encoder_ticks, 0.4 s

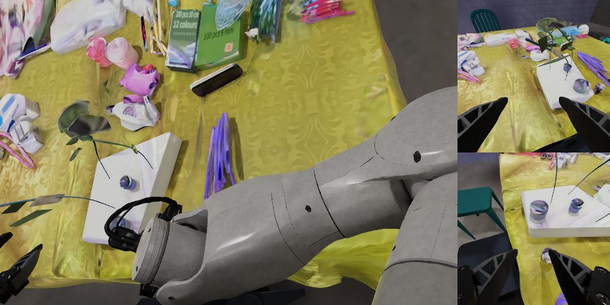R joints -26 -67 -15 -120 83 33 -39, 235 162 74, 22 63 -74, 94 -33 -1, 51. L joints 130 -76 -151 -122 -7 29 -72, 249 410 142, 75 -29 -59, -36 -93 0, 82. Camera 116 -227 704, 38 34 -86, -3 -93 -37
1747,1283,1881,681,2989,2419,1600,51,3527,1185,334,660,1964,2383,1234,82

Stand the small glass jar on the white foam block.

1761,1308,1866,687,2957,2411,1647,53,3527,1185,334,660,1964,2383,1234,82
